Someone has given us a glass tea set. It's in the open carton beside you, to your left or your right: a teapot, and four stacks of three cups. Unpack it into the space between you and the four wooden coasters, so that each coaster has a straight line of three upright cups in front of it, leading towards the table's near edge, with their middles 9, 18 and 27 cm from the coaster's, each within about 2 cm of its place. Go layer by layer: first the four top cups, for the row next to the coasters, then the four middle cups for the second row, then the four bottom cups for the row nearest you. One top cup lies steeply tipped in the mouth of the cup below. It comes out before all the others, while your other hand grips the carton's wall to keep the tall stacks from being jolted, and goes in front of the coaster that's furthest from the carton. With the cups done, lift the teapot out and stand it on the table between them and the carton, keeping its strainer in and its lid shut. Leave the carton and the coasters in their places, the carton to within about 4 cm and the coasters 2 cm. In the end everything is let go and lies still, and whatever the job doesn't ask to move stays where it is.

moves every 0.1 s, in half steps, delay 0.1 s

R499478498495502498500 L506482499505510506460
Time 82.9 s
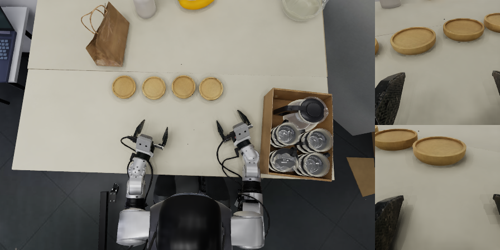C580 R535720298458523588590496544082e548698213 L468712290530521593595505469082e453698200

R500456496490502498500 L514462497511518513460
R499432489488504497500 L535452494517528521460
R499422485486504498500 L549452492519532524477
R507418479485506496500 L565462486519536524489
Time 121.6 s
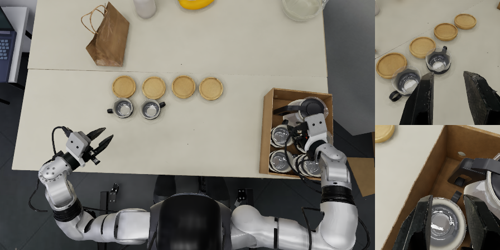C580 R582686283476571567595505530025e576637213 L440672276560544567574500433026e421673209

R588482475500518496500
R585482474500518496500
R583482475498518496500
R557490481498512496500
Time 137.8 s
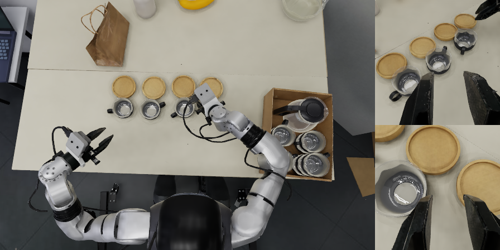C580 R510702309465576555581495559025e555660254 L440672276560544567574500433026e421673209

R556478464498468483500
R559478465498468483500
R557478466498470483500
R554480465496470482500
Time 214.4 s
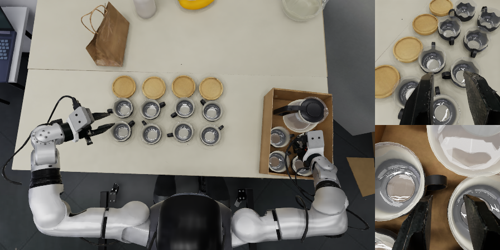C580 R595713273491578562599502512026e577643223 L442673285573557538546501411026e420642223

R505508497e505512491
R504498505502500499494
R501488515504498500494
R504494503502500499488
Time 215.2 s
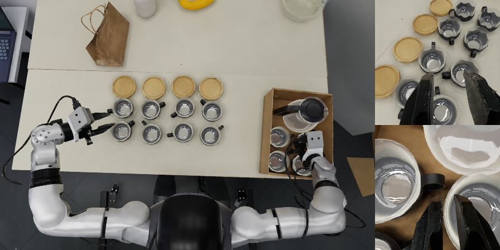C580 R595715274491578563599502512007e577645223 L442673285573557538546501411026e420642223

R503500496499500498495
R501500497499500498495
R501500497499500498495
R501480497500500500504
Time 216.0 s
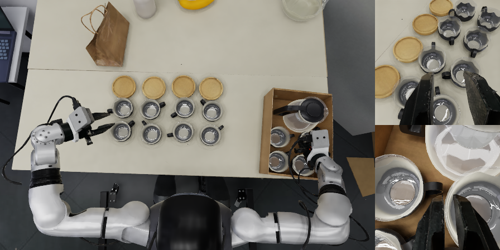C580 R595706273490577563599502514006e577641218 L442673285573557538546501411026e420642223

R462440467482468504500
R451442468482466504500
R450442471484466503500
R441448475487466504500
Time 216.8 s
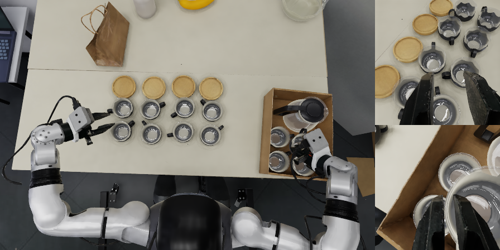C580 R578688265465584542587513547006e576639206 L442673285573557538546501411026e420642223

R420468505499468503500
R419474508501470502500
R418478511501470502500
R416480510504472503500
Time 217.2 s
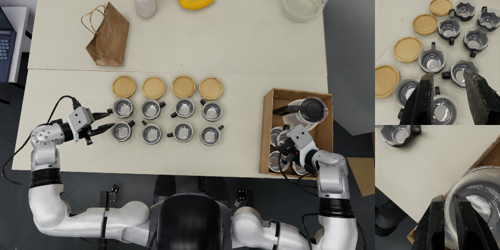C580 R565683266457584534577515562006e576638208 L442673285573557538546501411026e420642223

R418484509503472501500
R418486509505472502500
R418490509505474502500
R417492507505474502500
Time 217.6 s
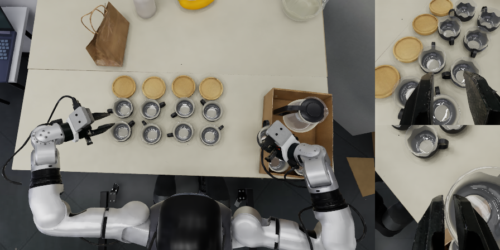C580 R551682268451583527566515574006e576637213 L442673285573557538546501411026e420642223

R416492505504474503500
R418496504505476502500
R417498503506476504500
R415500499506476504500
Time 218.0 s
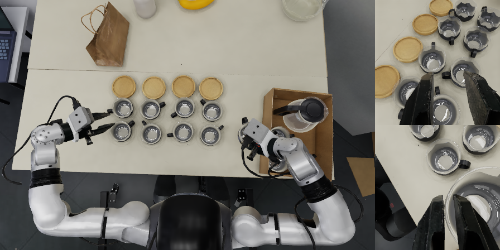C580 R537682270446582520554515583006e575636221 L442673285573557538546501411026e420642223

R415500499506476504500
R416502496506476504500
R418502496507476505500
R420504495507478505500
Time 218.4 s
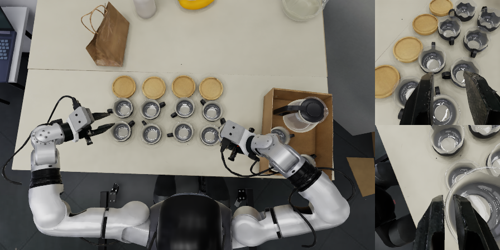C580 R522684269443581512540515590006e573636230 L442673285573557538546501411026e420642223

R419506493507478505500
R420508490506478504500e471514559
R419508488506478504500e466516559
R420506492507480505500
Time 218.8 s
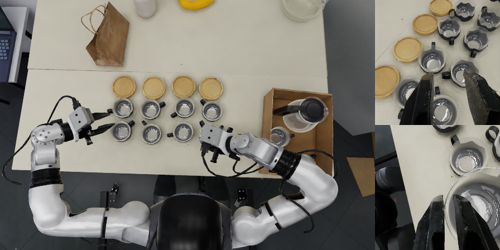C580 R508687267440580505527515595006e568637240 L442673285573557538546501411026e420642223

R422504496509482505500
R421508494507482505500
R423508493509484505500
R425510492508484503500
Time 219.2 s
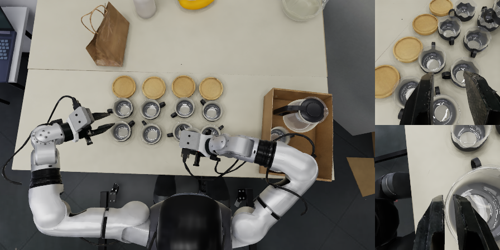C580 R494690264439579498513513598006e560640250 L442673285573557538546501411026e420642223

R424510490506484504500
R427510491506486504500
R424510490506486504500
R425510492508486503500e434526525
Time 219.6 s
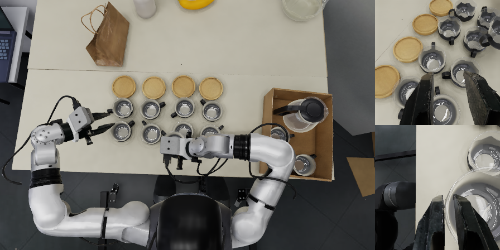C580 R480693261438578492503512599006e548643258 L442673285573557538546501411026e420642223

R424508495509486505500e434528519
R426504498511486504500
R422504496511486504500
R423506493509486505500
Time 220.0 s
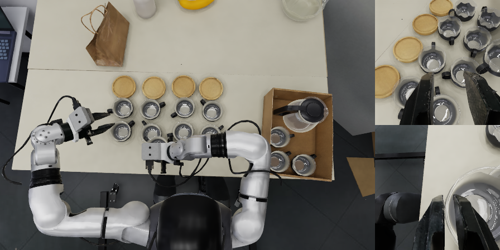C580 R466697257439578487493511599006e535648261 L442673285573557538546501411026e420642223

R425508497509486505500
R426508498511486504500
R424510499511486504500
R424512499511486504500e429516477
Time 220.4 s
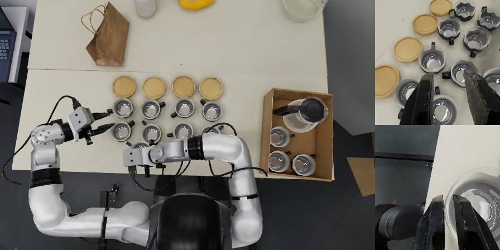C580 R453700254439578483483508598006e522650260 L442673285573557538546501411026e420642223

R428514495509486505500
R451506504508492503500
R461504508506494504500
R465508506506492504500
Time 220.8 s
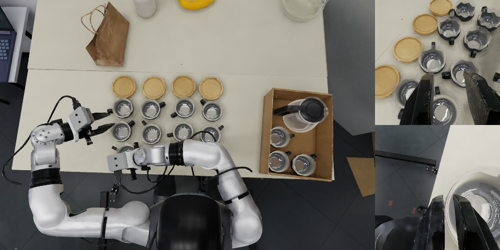C580 R442704252440578481476505597006e510653256 L442673285573557538546501411026e420642223

R465512501506490504500
R470510503505492502500
R481504507505494502500
R488504508505494502500
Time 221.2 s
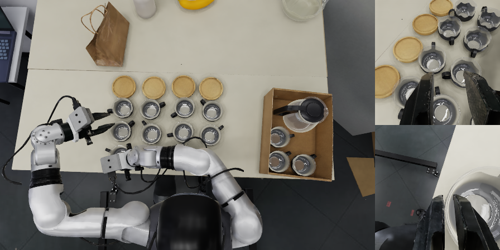C580 R436706250440577478471505596006e505655252 L442673285573557538546501411026e420642223

R493506508505494502500
R491510504504494500500
R492512502504494500500
R493512504504494500500
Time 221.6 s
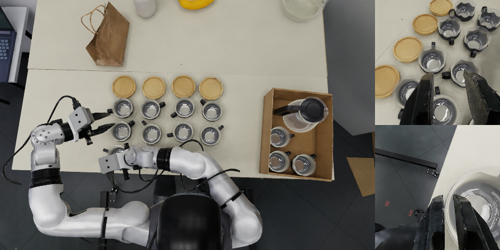C580 R434708250440577477468504595006e502656250 L442673285573557538546501411026e420642223

R494512505504494500500
R497506508
R500502509
R503500505
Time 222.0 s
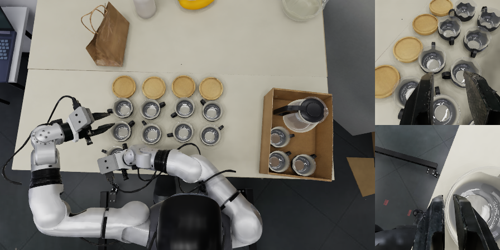C580 R433710250441577476466503594006e500658248 L442673285573557538546501411026e420642223

R503500505
hold
R502498504
hold
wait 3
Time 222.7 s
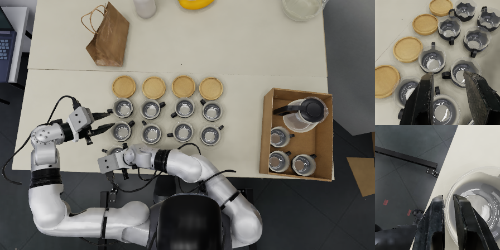C580 R433710251441577476466503594006e500658248 L442673285573557538546501411026e420642223

hold
hold
hold
hold
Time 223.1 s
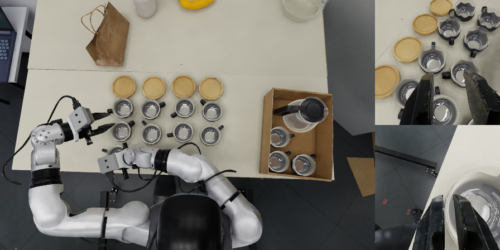C580 R433710251441577476465502594006e500658248 L442673285573557538546501411026e420642223

hold
R500512500
R499522498
R499526498
R499524498
R499520498
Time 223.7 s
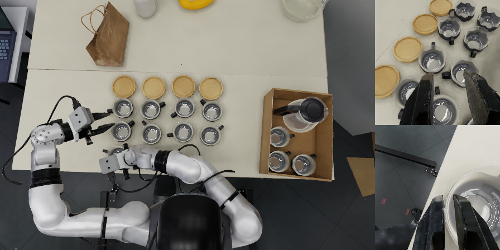C580 R433713251441577477465502594006e500660247 L442673285573557538546501411026e420642223

R499516498
R499510498
R499506498
R499502498498502501521
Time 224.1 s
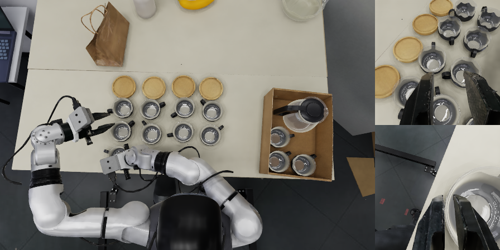C580 R433715251441577477465501594006e499661246 L442673285573557538546501411026e420642223

R498502496498502501521
R500502496498500501513
R500502496
R499502494
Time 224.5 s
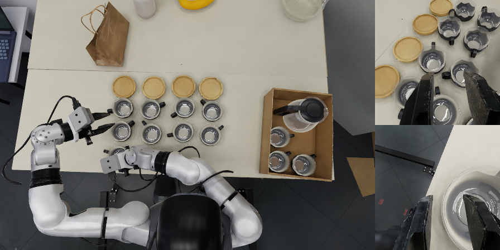C580 R433715251441577478466501594025e500661246 L442673285573557538546501411026e420642223

R500504496
R500504496
R502478495
R503452496
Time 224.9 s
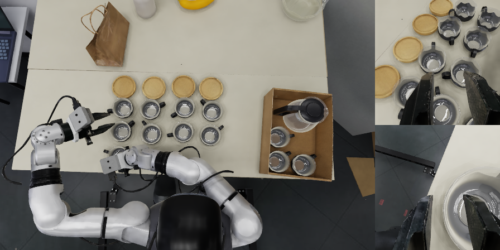C580 R433715251440577478465500594025e500661247 L442673285573557538546501411026e420642223

R520440495497496495500
R537444493496492493500
R558456505498492492500
R564468498498488492500
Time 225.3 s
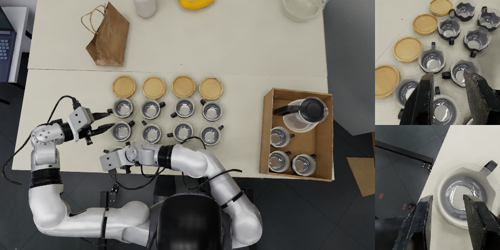C580 R438705254443579479464499593025e505653252 L442673285573557538546501411026e420642223

R569476500498488492500
R570480502500488491500
R574484511500490491500
R574488506500488491500
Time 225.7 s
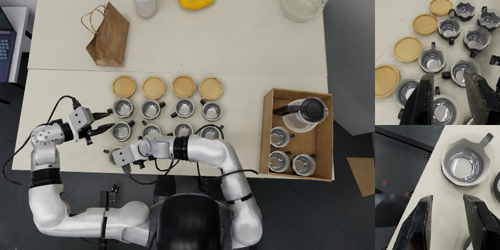C580 R451701258448582477459500591025e515647258 L442673285573557538546501411026e420642223

R576490510503488492500
R576488514503488492500
R576488514503488492500
R572488512504488494500
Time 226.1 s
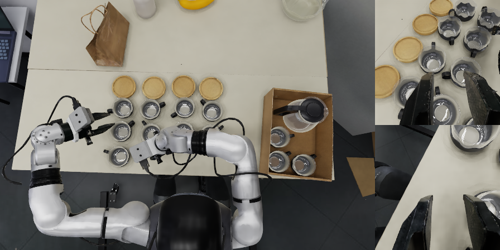C580 R465699261454585476455501589025e526642260 L442673285573557538546501411026e420642223

R575488512505490493500
R574490511505488493500
R577490512505490493500
R578488513505490493500
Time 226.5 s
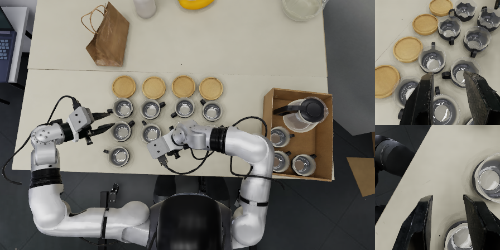C580 R479697264458588476451501587025e537639259 L442673285573557538546501411026e420642223

R575488508505488493500
R574488511505490493500
R573488509505490493500
R576488510506492490500
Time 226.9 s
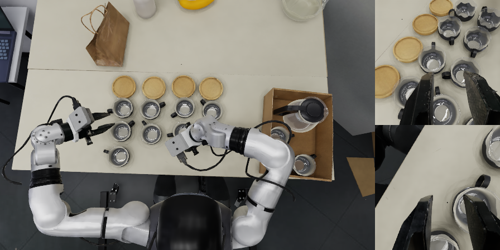C580 R493695267463590477448500585025e548636256 L442673285573557538546501411026e420642223

R578486509507490492500
R577486507507490492500
R578486509507492492500
R574486506506490490500
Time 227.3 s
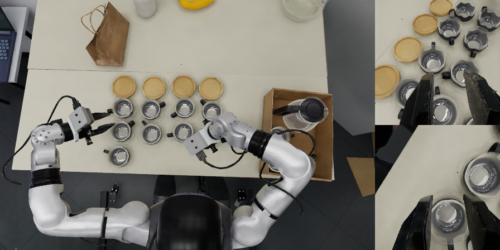C580 R507692269468592479444499583025e557634250 L442673285573557538546501411026e420642223

R577484507507492492500
R576484505507490492500e539506466
R576482505507492492500
R575482508507492492500
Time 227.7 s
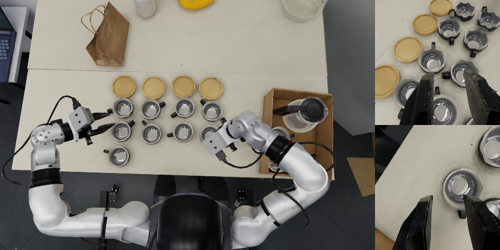C580 R522690270473595482441499581025e564633244 L442673285573557538546501411026e420642223

R574480511507492492500
R575484508507492492500
R579488506507494492500
R582492504507494492500
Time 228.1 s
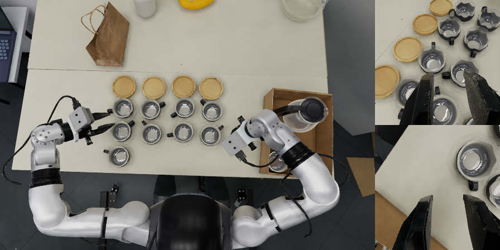C580 R535686271478596485438498579025e569634237 L442673285573557538546501411026e420642223

R582494504506494490500
R582498504506492490500
R582504504506494490500
R581508503506494490500
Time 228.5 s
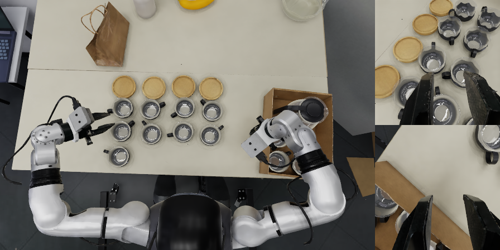C580 R549685271484598489435498576025e572635232 L442673285573557538546501411026e420642223

R581514503506494490500
R581520503506494490500
R579528502506494490500
R577532503507494492500
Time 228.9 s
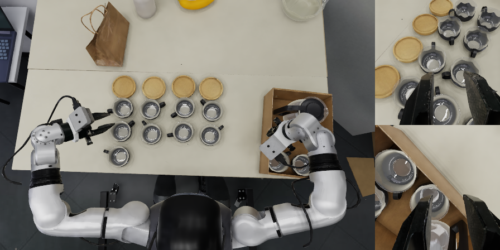C580 R564688271490599491432500573025e573637231 L442673285573557538546501411026e420642223

R574538502506494490500e496508515
R568538503505494491500e494510521
R547528500504496494500
R538528497502498495500
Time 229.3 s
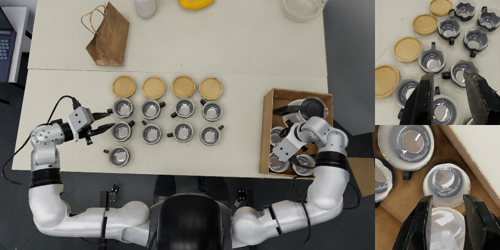C580 R575695271496600495429501570025e573639233 L442673285573557538546501411026e420642223

R533528499
R534528501502498495500
R527522505505498496500
R520512504
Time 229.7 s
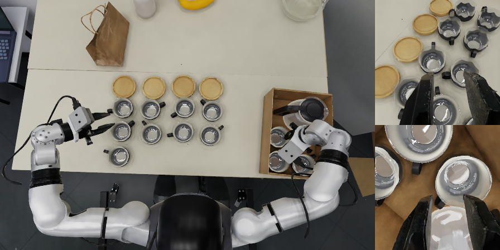C580 R581700271498600495427502569025e573642235 L442673285573557538546501411026e420642223

R514512502
R511514504503500496500
R510516502
R510516502
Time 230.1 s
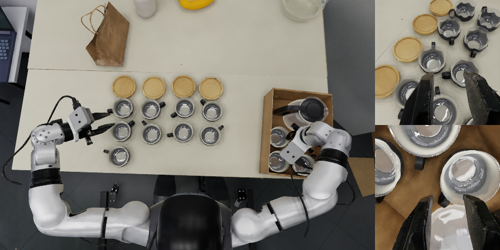C580 R583702271500600496427503568025e573643236 L442673285573557538546501411026e420642223

R510516502501500497500
R511516504
R510510502
R507504501
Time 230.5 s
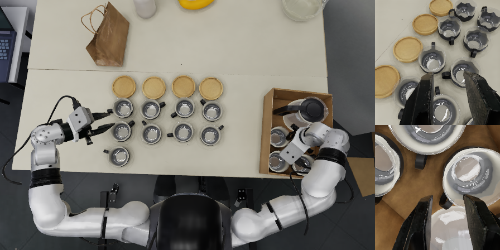C580 R584705271501600497426503567025e573644237 L442673285573557538546501411026e420642223

R503500501
hold
hold
R504500503
